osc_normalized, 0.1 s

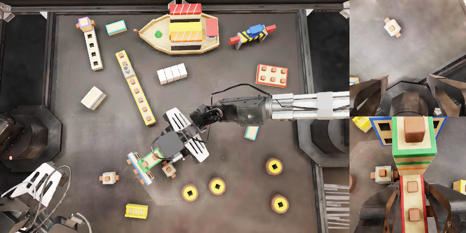R -43 38 79, -40 57 -72, 83 56 -2, 31. L -124 293 178, 0 -1 -100, -81 58 0, 58. Camera -29 15 697, 13 0 -99, -1 -100 0

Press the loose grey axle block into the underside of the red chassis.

[-0.040, -0.027, -0.004, 0.000, 0.000, 0.000, 1.00, 0.000, 0.000, 0.000, 0.000, 0.000, 0.000, -0.99]
